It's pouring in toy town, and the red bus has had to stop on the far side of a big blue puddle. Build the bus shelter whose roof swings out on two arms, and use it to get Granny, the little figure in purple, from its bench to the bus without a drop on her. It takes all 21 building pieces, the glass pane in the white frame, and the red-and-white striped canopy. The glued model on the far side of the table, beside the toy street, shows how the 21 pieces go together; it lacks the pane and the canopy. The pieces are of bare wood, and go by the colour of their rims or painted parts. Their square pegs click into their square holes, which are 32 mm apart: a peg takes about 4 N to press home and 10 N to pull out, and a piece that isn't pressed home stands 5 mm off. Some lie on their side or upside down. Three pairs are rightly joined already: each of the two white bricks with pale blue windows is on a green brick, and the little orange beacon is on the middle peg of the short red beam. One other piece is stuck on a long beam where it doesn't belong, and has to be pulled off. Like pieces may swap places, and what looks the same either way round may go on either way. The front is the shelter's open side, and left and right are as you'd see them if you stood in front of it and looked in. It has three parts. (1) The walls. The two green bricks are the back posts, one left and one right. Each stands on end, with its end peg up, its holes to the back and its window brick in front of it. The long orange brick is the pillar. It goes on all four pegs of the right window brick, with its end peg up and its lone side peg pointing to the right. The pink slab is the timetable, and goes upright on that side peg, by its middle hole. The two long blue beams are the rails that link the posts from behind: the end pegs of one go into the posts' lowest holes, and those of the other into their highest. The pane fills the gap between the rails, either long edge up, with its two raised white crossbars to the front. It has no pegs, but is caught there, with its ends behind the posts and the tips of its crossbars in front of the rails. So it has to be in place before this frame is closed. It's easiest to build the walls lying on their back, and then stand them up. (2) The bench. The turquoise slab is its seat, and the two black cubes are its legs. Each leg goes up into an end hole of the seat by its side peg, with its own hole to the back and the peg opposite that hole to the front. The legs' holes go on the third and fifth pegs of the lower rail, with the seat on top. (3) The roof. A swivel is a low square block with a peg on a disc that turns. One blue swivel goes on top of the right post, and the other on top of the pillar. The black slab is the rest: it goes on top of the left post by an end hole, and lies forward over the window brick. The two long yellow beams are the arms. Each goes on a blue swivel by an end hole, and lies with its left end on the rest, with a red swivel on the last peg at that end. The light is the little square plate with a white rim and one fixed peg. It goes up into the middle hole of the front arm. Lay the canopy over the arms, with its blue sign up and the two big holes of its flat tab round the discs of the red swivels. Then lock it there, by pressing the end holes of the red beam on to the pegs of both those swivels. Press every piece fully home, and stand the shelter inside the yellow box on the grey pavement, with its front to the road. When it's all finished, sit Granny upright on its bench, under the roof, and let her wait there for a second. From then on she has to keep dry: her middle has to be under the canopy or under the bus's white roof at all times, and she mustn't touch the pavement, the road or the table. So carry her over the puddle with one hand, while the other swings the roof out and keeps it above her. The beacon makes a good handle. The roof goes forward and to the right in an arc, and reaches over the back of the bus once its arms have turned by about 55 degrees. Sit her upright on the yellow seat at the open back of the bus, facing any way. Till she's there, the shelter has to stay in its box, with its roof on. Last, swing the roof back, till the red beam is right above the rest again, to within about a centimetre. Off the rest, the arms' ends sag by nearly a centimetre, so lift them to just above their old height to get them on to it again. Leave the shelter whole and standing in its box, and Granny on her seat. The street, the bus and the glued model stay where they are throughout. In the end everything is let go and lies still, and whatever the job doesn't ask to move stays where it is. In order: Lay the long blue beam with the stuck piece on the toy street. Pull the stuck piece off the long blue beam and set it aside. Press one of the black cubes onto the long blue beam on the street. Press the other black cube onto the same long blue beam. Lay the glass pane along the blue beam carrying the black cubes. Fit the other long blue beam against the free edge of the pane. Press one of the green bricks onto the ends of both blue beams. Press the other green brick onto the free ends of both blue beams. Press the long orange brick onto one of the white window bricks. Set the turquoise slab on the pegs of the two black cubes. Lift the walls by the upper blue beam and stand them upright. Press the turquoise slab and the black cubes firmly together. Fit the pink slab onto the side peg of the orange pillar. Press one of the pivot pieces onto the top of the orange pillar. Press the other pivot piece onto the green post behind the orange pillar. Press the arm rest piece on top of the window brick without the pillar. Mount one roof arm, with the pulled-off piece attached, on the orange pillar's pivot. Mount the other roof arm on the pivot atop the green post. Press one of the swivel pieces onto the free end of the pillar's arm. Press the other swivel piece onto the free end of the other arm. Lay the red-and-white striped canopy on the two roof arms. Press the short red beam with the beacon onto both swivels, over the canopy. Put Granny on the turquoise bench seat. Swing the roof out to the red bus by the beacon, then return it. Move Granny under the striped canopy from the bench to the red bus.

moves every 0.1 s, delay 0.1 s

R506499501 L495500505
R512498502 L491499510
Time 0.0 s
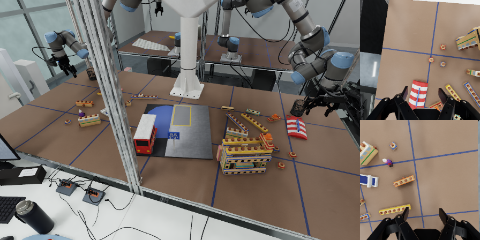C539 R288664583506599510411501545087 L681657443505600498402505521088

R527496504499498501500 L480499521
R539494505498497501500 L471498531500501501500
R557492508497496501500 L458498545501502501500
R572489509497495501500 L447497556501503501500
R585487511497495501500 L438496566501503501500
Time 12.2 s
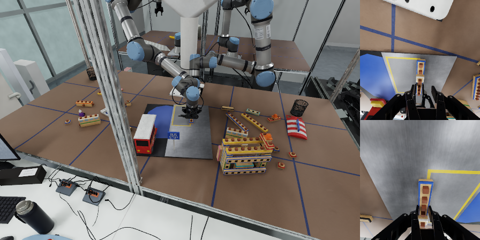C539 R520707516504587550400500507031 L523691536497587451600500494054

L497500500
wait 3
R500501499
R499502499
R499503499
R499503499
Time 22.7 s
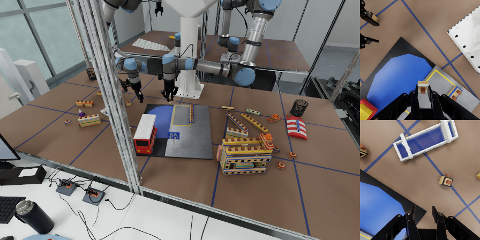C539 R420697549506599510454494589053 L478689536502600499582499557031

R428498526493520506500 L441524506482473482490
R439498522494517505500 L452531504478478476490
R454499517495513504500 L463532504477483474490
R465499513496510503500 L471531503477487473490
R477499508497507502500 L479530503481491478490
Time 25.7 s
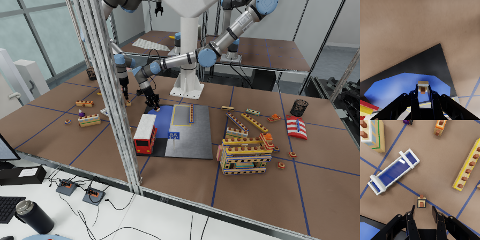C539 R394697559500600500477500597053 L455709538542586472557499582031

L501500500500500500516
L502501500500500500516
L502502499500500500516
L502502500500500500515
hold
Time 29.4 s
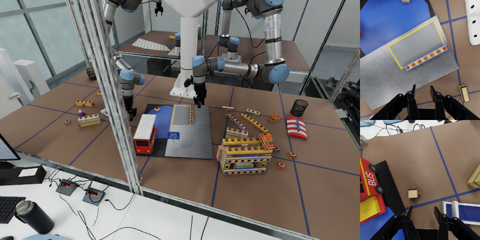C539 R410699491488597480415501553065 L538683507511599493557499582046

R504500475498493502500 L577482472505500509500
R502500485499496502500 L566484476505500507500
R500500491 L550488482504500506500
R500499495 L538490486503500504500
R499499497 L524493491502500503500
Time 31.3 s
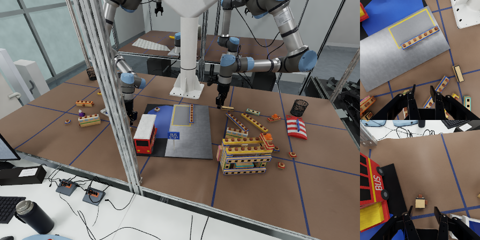C539 R411701482488597477411500546065 L565677497500600500557500582046

R501520495
R501519496
R501518496
R501518496
R501517496
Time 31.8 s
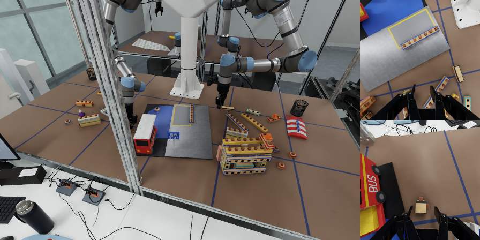C539 R410707480488596477411500545065 L565677497500600500557500582046

R501514497
R501511498
R502506500500500500460
R502503501500500500460
R502501501500500500460
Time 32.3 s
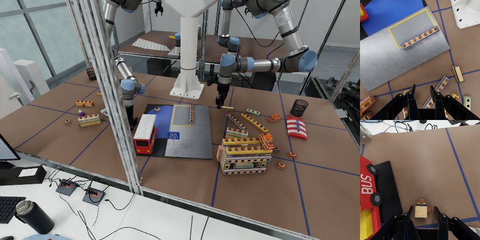C539 R410710479488596477411500545065 L565677497500600500557500582046

R502500501
R502500501500499500460
R502500501501499500460
R502500501501499500460
R502501501501499500460
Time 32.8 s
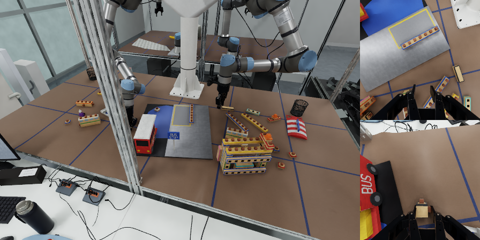C539 R410710479488596477411500545043 L565677497500600500557500582046

R502500500
hold
hold
hold
hold
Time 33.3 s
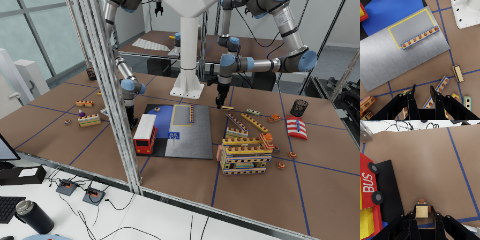C539 R411710479488597477410500544043 L565677497500600500557500582046

hold
R499494500 L495499501500502502508
R499487500 L491498502500503504508
R502473502499499499490 L480496505501507508508
R505459503498497498490 L471495507502510512508
R512445508497493495490 L457492511503516517500
R519434512496488493490 L446490514504520522500
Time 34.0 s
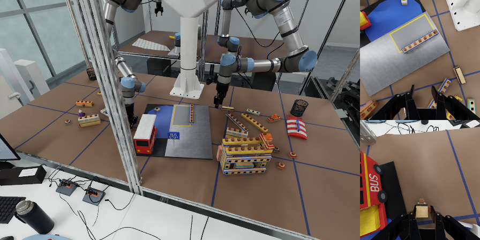C539 R412705479489597477410501543043 L561676498494600501560502580054

R527423517495484491490 L431487517505525528500
R533416521494480489490 L420485520505528532500
R539419525493477487490 L411482523506532536500
R544425528492474486490 L405480525506534539500
R550440531491471484490 L403479527507535540500
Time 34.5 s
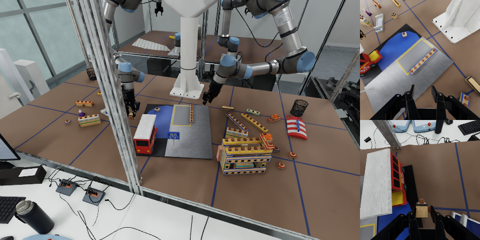C539 R421684484503596471404512527043 L540673503468594512576518563054

R554453533490469482490 L403479527507536541500
R562469538489464480490 L409480526506534538500
R568480542488461478490 L416481524506532536500
R576489547487457476490 L427483521505528532500
R581493551486454475490 L435485519505525528500
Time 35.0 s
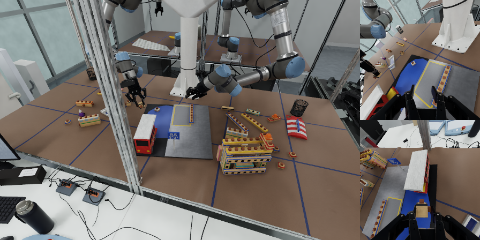C539 R438671494532589468405531492043 L511667511441573535580547537054

R581497553486453474490 L446487516504521523500
R581498554486453474490 L454489515503518520500
R577500551487455475490 L465492512502513515500
R573501549487457476490 L473494509502510511500
R564503544488462479490 L483496507501506507500
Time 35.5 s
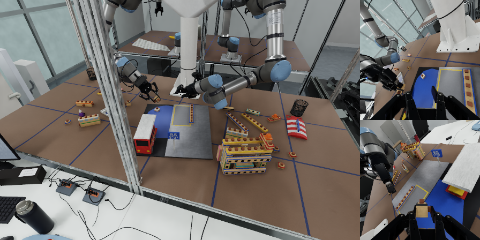C539 R463670508567572480431549446043 L495664515434556550573565523054

R557505539490466481490 L489497505501504504500
R547505533491472484490 L494498503501502502500
R540505528493476487490 L496499502
R530504521494482490490 L498499502
R523503516496487492490 L498499501
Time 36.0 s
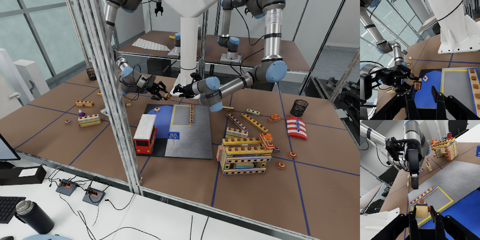C539 R480671519583556499464552423043 L492663516434553554571568520054

R515502510497492495490 L499499501
R509501507498495497490
R505501504499497498490
R502500502
hold
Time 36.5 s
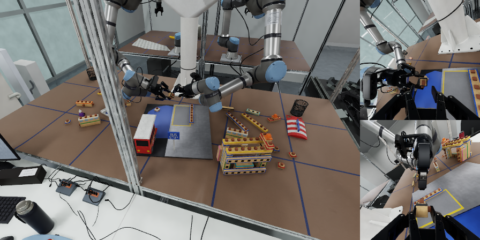C539 R484672522585552505474551418043 L492663517434552554571568520054

hold
hold
hold
hold
L497504504
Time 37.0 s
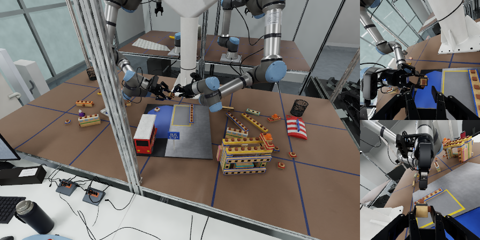C539 R485672522585552506475551418043 L492663517434552554571568520054

L493508507498499500500
L488514512
L484518516497498500500
L483518516
L484516515
L486513512
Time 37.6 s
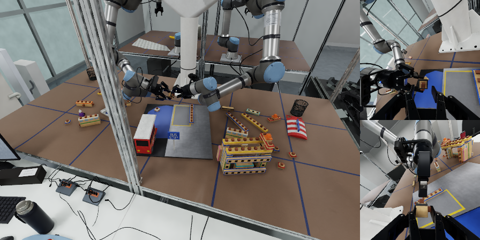C539 R485672522585552506475551418043 L488667520434554552571568520054

L488511510
L489509508
L490508507
L492506505
L494505504
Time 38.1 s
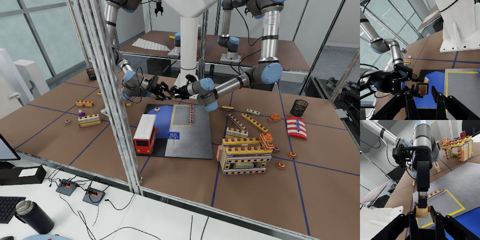C539 R485672522585552506475551418043 L485670523433554552570568520054

L496503502500500500460
L498502501500500500460
L498501500500500500460
L499501500
L499501500500500500460
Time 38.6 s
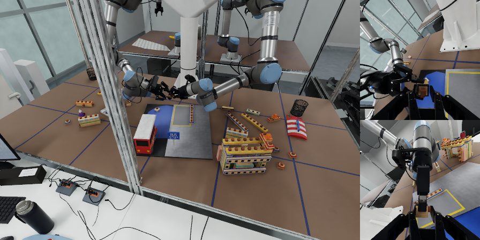C539 R485672522585552506474551418043 L484671524433554551570568520038

L500501500500500500469
L500501500500500500469
L500500500500500500469
hold
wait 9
R501500500500500500514
